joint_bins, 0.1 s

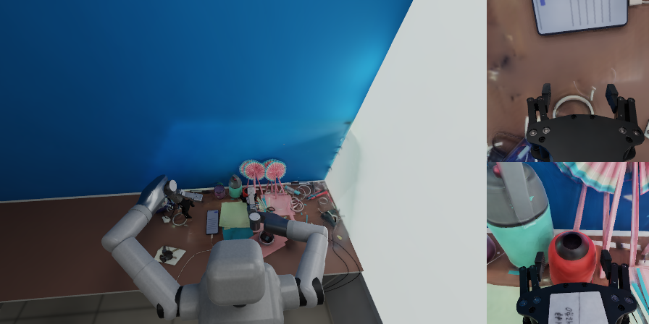R joints 63 31 -96 -92 83 -7 -58, 595 -79 89, 94 7 -34, 7 -100 0, 69. L joints -110 45 128 -71 -41 5 -71, 481 270 122, -4 -30 -95, -99 11 0, 69. Camera -114 -8 1189, 67 -4 -74, -7 -100 -1

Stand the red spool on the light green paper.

128 127 128 130 128 128 129 255 128 128 128 128 128 128 128 255
